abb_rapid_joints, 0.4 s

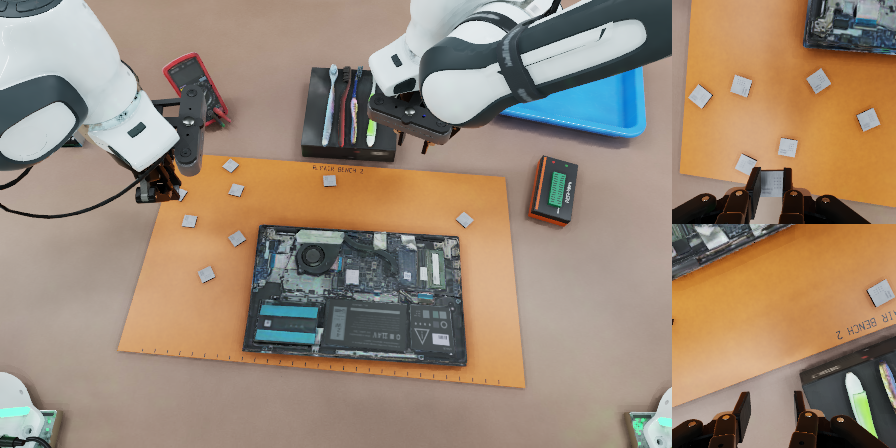R joints 28 27 13 -113 -10 138 -108, 459 -123 80, 0 -2 -100, 41 91 -2, 40. L joints -41 -5 4 -154 3 152 47, 341 278 107, 3 -2 -100, -100 -6 -3, 21. Camera -8 8 709, 43 1 -90, 2 -100 0
T_ROB_R: MoveAbsJ [28.2,26.9,13.2,-113.0,-9.6,138.4,-107.8], vmax, fine, tool0;
T_ROB_R: g_MoveTo 40.1;
T_ROB_L: MoveAbsJ [-41.3,-4.5,4.0,-154.0,3.2,151.9,46.7], vmax, fine, tool0;
T_ROB_L: g_MoveTo 21.5;

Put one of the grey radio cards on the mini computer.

T_ROB_R: MoveAbsJ [28.5,12.6,11.7,-143.2,-6.1,155.9,-88.6], vmax, fine, tool0;
T_ROB_R: g_MoveTo 39.5;
T_ROB_L: MoveAbsJ [-40.7,20.5,3.3,-121.6,-0.6,144.4,53.1], vmax, fine, tool0;
T_ROB_L: g_MoveTo 0.0;
